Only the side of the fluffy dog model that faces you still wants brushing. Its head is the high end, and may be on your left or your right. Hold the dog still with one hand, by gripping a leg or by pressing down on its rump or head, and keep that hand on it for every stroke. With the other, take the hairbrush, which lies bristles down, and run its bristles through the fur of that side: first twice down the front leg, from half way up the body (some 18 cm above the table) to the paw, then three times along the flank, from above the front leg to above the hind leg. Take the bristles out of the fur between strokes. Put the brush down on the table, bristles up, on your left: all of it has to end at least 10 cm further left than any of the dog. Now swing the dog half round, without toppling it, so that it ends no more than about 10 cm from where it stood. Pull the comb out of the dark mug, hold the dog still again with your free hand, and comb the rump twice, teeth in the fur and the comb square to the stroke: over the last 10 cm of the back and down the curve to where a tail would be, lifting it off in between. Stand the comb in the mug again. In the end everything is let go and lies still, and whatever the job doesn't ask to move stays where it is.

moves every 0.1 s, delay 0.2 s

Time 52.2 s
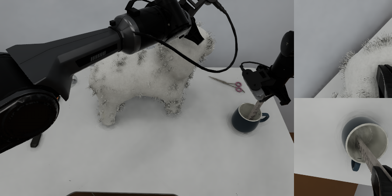C552 R591642357502600501482500598003 L524590380533562571568536437000

R499490499501500500498 L495537497493498506500
R497476496503500500498 L495537497493498506500
R495463493505500500498 L495537497493498506500
R493450489507500500498 L495537497493498506500
R491444486507500501498 L495537497493498506500
R481447480508500503498 L495537497493498506500
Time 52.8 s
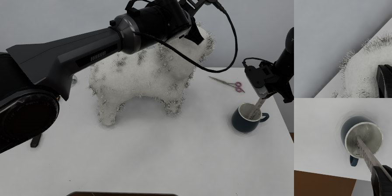C552 R591635356502600505482495598003 L524590380533562571568536437000

R471452476510500505498 L495537497493498506500
R451466470513500510498 L495537497493498506500
R436477469516500513498 L495537497493498506500
R428483471519499516498 L495537497493498506500
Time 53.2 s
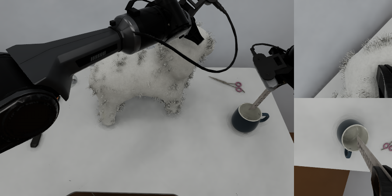C552 R586618351500599517482483597003 L524590380533562571568536437000

R427484471521500517498 L495537497493498506500
R428482471522499518498 L495537497493498506500
R428480471522499520498 L495537497493498506500
R429477471523499522498 L495537497493498506500
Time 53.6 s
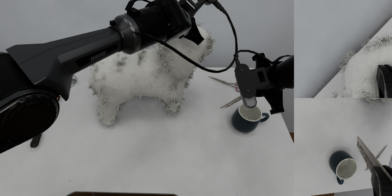C552 R560613339483590540485457589003 L524590380533562571568536437000

R429475471523498524498 L495537497493498506500
R429473475523498526498 L495537497493498506500
R429471480523498527498 L496537497493498506500
R428471492523500528498 L495537497493498506500
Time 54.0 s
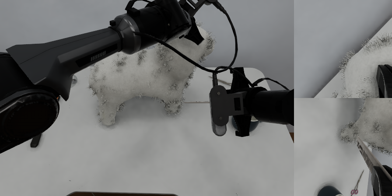C552 R535607328462570560495433574003 L524590380533562571568536437000

R428473501523502527498 L496537497493498506500
R429479514521506527498 L496537497493498505500
R431483524520509526498 L496536497493498505500
R432484536515512528498 L496537497493498506500
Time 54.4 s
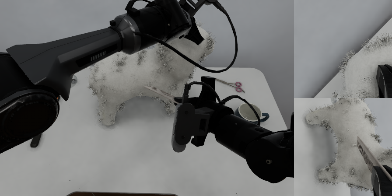C552 R514601327448543573512419557003 L524590380533562571568536437000

R435486543511513529498 L495537497493498506500
R444489547502516532498 L495537497493498506500
R451492547496517534498 L496537497493498506500
R467492541490516536498 L495537497493498506500
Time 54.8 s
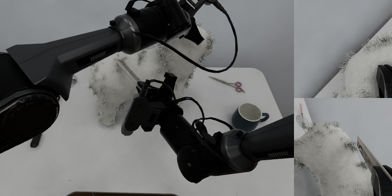C552 R491600341452513587546419538003 L524590380533562571568536437000

R481492535486515536498 L495537497493498506500
R494492527482514536498 L496536497493498505500
R500493523479512535498 L496537497493498505500
R502496516482509528498 L495537497493498506500
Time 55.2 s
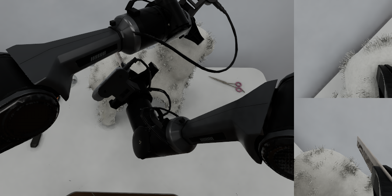C552 R484599353465507593576444533003 L524590380533562571568536437000

R503496511486506522498 L495537497493498506500
R500494506492503513498 L495537497493498506500
R497492503497500508498 L495537497493498506500
R495491502499499504498 L495537497493498506500
